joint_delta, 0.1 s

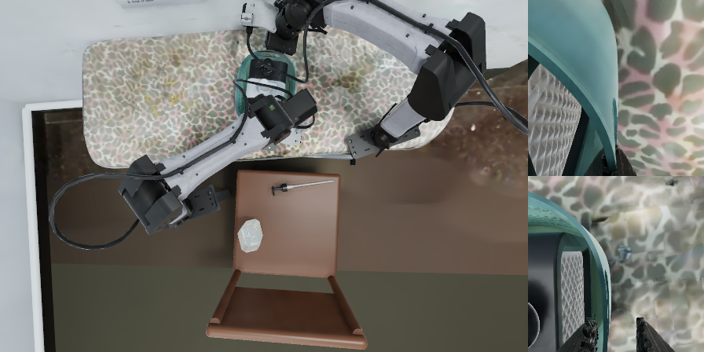R joints 30 96 79 -53 -13 -29, 311 -88 152, 18 35 -92, 88 -48 -1, 20. L joints -74 106 82 -69 -14 42, 130 10 100, 21 13 -97, -88 46 -13, 3. Camera -6 0 849, 2 6 -100, -34 -94 -6

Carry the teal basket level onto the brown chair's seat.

R507561514480499487499 L501500502482519502497
